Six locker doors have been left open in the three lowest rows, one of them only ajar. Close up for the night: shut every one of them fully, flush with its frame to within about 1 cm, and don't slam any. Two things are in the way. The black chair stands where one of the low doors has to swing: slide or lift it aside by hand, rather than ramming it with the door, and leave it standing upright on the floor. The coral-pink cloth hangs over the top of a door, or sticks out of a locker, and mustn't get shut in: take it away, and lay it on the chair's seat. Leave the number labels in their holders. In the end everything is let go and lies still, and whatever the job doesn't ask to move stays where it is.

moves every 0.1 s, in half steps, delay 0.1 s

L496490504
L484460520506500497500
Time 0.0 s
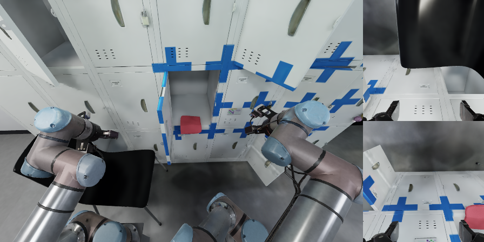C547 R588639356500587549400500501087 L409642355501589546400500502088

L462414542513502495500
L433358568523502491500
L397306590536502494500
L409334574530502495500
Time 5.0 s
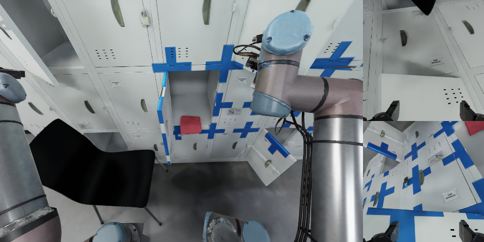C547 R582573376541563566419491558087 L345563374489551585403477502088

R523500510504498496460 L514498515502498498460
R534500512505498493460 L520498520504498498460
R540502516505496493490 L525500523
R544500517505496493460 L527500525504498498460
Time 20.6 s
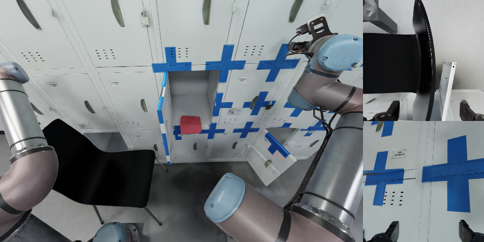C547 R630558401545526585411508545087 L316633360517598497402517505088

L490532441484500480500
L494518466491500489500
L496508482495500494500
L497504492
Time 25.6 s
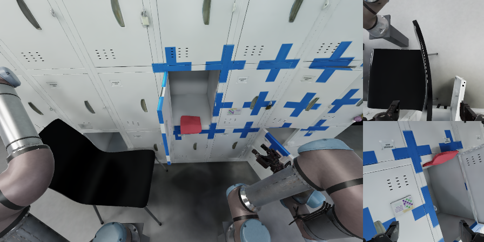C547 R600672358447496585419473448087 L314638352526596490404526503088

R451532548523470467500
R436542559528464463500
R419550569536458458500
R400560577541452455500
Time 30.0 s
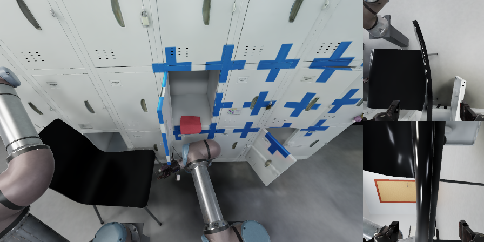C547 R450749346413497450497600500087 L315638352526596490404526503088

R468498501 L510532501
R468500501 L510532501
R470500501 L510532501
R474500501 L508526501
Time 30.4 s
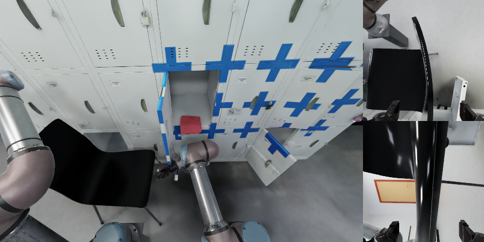C547 R446749347413497450497600500087 L316641352526596490403526503088

R476500501 L508524501
R478500500 L508522499
R480500500 L506522499
R480500500502500500500 L506520499
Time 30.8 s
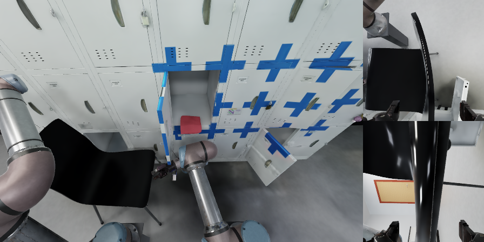C547 R443749347413497450497600500087 L317645352526596490403526503088

R482498500 L506518501
R484498500 L506516501
R486500500 L506514501
R486500500 L504514502
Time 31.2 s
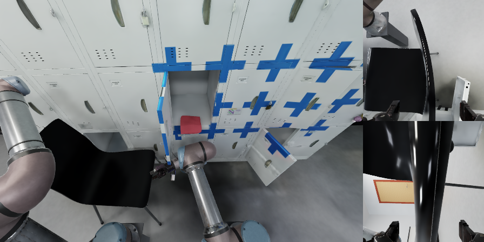C547 R441749347413498450497600500087 L317647352526596490403526503088

R488500499 L504512500
R490500501 L504512500
R490500501 L504510500
R492500501 L504510502
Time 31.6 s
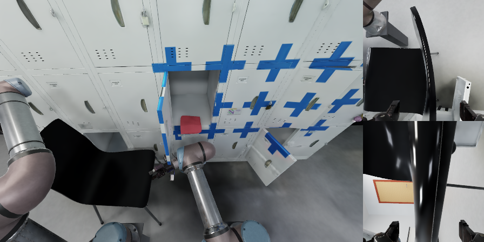C547 R440749347413498450497600500087 L318648352526596490403526503088

R492500501 L502510502
R492500499 L502508502
R492500499 L502508502
R492500499 L502508500
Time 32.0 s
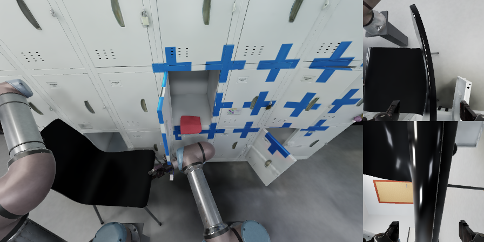C547 R438749347413498450497600500087 L318649352526596490403526503088

R492500501 L504508500
R492498501 L504508500
R492498501 L504508502
R492500501 L504508502
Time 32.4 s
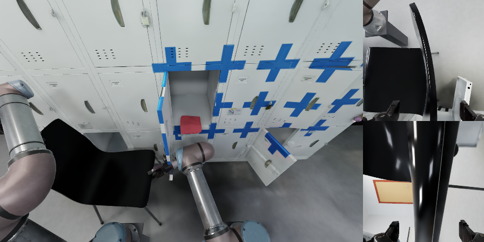C547 R438749347413498450497600500087 L318650352526596490403526503088

R494500501500500502460 L502506502500500500460
R496500500500500502460 L502504500500500500460
R498500500500500500460 L500502500500500500460
L500502500
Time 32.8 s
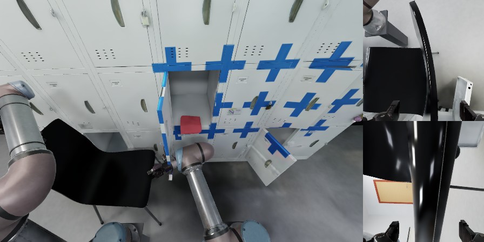C547 R437749347413497450497600501075 L318651352526596490403526503072

R500500498500500500460 L500502500500500500460
R500500498500500500460 L500502500500500500460
R502498500500498500460 L500500500500500500460
R502498500500498500460 L500500500500500500460
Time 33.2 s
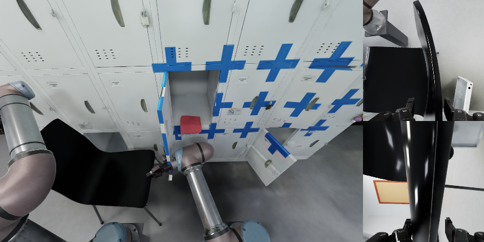C547 R437749347413498450497600500051 L318651352526596490403526503041

R502498500500498500460 L500500500500500500466
R500500500 L500500500
R500500500 L500500500500500500508
R502500500 L500502500500500500508
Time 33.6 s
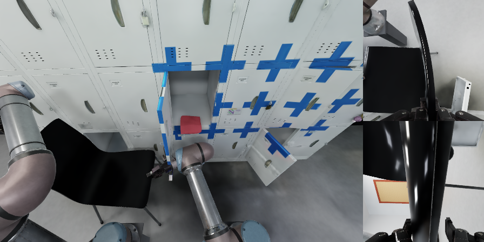C547 R437750347413497450497600500052 L317651352525596490403525503012

R504500500 L498502500500500500508
R506500499 L496504500500500500508
R506500499 L496502500
R506500499
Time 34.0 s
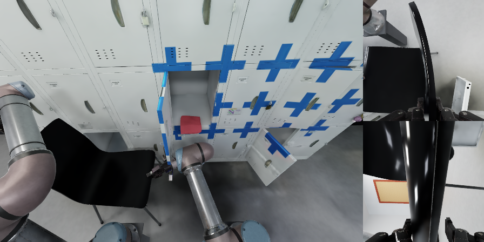C547 R437750347414498450497600500052 L317651352525596490403525503019

R506500499
R504498500
R504498500
R504498500 L498502500500500500481
L498502500500500500481
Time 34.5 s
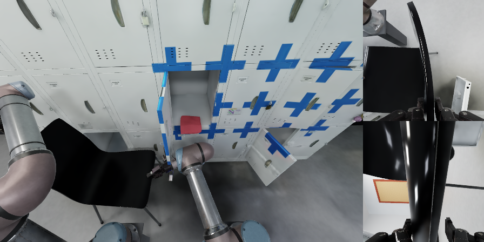C547 R437750346414498450497600500052 L317651352525596490403525504019

L500502500500500500481
hold
L500500498500500502489
L500498498500500502489
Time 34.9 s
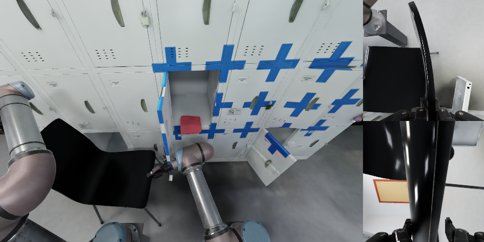C547 R437750346414498450497600500051 L318651352525596490403526503012

L500498498500500502489
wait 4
R502496502 L500496498
R502494502 L500494498
R502488502 L500486498
R502482502 L500478498
R514480500 L512476499
R526480501 L524476501
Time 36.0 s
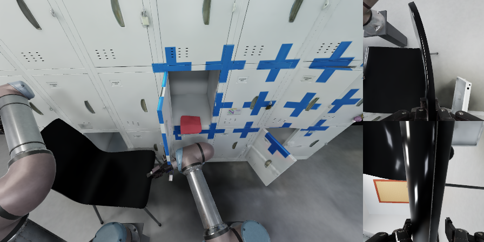C547 R437749346414498450497600500051 L318651352525596490403525503012

R538484502 L536478502
R546486501 L544480501
R550488501 L548480499
R548488501 L546484499
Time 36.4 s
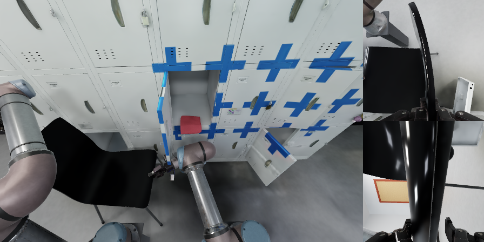C547 R442748346414497450497600500051 L322649352525596489403526503012

R548490501 L546484499
R548492501 L548486499
R550494501 L548488499
R552496500 L550490499
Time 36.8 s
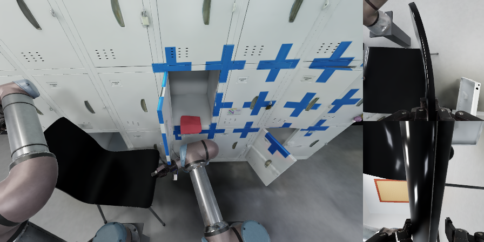C547 R447747346414497450497600500051 L327648352525596489403526503012

R552496500 L550490501
R552496500 L550492501
R552496500 L552492500
R546496501 L544492499
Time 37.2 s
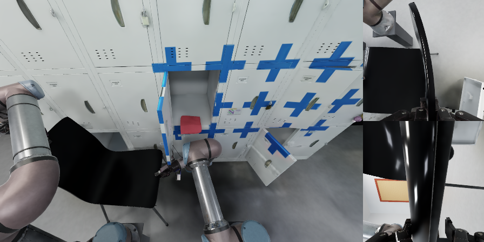C547 R453747346414497450497600500051 L333648352525596489403526503012

R546496501 L544492499
R546496501 L544492499
R548496501 L546492499
R550496501 L550492499
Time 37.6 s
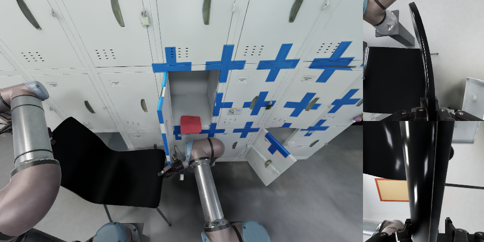C547 R458747346414497450497600500051 L338648352525596489403526503012

R552498500 L550492499
R552498500 L552492498
R552498500 L552492500
R546496501 L544492499
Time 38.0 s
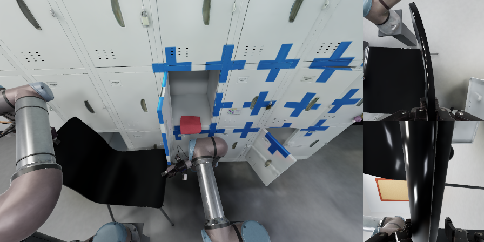C547 R463747346414497450497600500051 L343648352525596489403526503012

R546496501 L544492499
R546496501 L544492499
R548496501 L546492499
R550498501 L548492499
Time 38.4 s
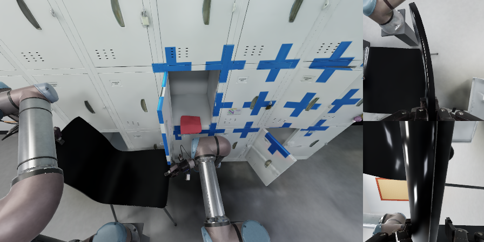C547 R469747346414497450497600500051 L349648352525596489403526503012

R552498500 L550492499
R552498500 L550492501
R552498500 L550492501
R546496501 L544492499
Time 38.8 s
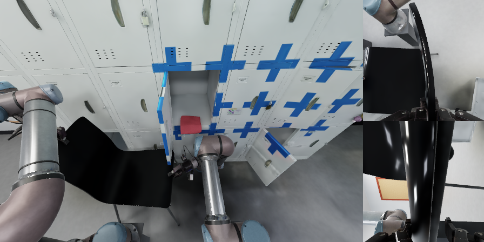C547 R475747346414497450497600500051 L355648352525596489403526503012

R546496501 L544492499
R546496501 L544492499
R548498501 L546492499
R550498501 L548494499
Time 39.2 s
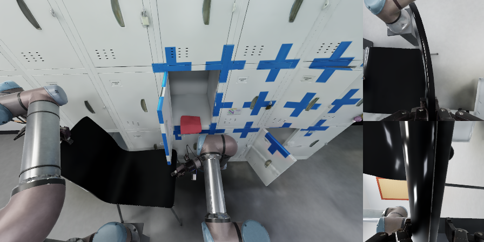C547 R480747346414497450497600500051 L361648351525596489403525503012

R552498500 L550494499
R552498498 L550494499
R552496498 L550494499
R546496499 L544494499
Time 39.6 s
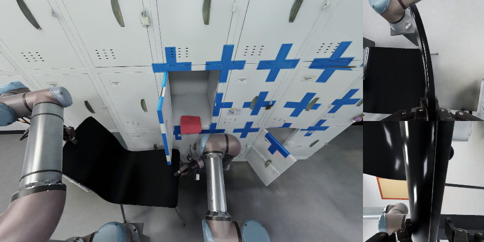C547 R486747346414497450497600500051 L366648351525596489403525503012

R546496499 L544492499
R546498501 L544494499
R548498501 L548494499
R550498501 L548494499
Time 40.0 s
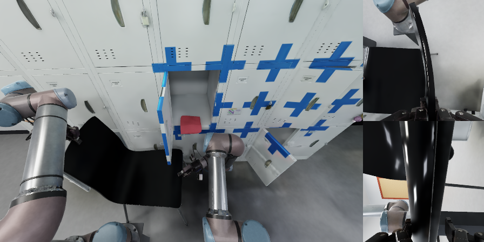C547 R492747346414497450497600500051 L372648351525596489403525503012

R552498500 L550494499
R552498500 L550494499
R554498500 L552494498
R546496499 L544494499
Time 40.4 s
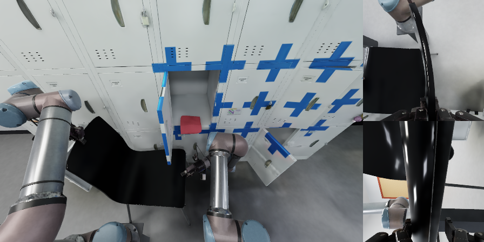C547 R497747346414497450497600500051 L377648351525596489403525503012

R546496499 L544494499
R546496499 L544494499
R548498499 L546494499
R550498501 L548494499
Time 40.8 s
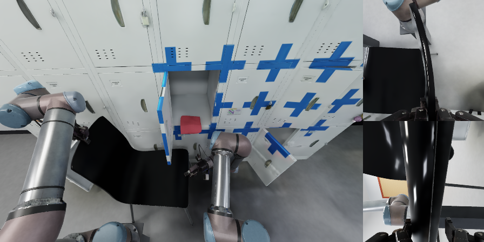C547 R503747346414497450497600500051 L383648351525596489403525503012

R552498500 L550494499
R552498500 L550494499
R554498498 L552494498
R546498499 L544494499
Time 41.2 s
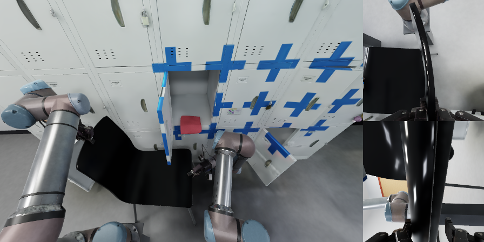C547 R508747346414497450497600500051 L388648351525596489403525503012

R546498499 L544494499
R546498499 L544494499
R548498499 L546494499
R550498499 L548494499
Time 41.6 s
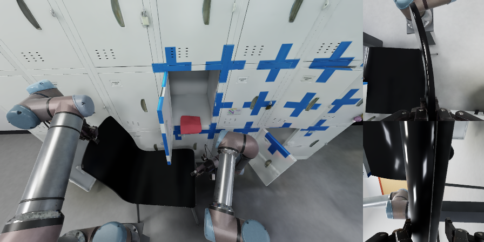C547 R513747345414497450497600500051 L393648351525596489403525503012

R552498498 L550494499
R552498498 L550494499
R554498500 L552494498
R546498499 L544494497
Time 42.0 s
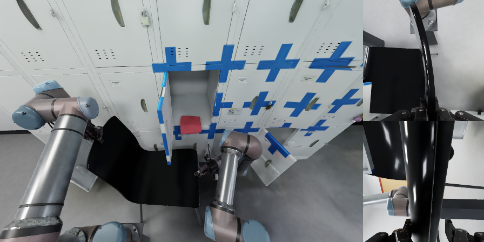C547 R519747345414497450497600500051 L399648351524596489403525503012

R546498501 L544494497
R546498501 L544494497
R550498501 L546494499
R552498500 L548494499
